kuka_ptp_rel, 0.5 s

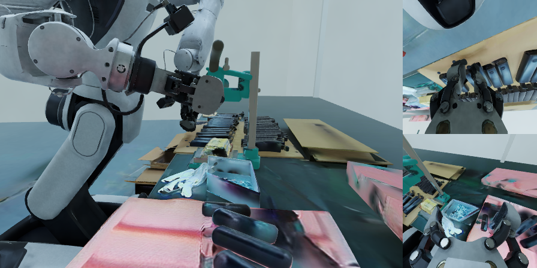R joints -120 -60 131 -105 -47 -48 16, 352 -441 216, 88 38 -28, 39 -92 -1, 120. L joints -12 -90 52 -106 108 -38 1, 232 50 38, 0 0 -100, 40 92 0, 8. Camera 390 -927 268, -12 96 -25, 99 12 0

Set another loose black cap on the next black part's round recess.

L: PTP_REL {A1 -1.98, A2 0.64, A3 1.06, A4 1.83, A5 1.92, A6 2.42, A7 3.91}
L: GRIP(0.0)
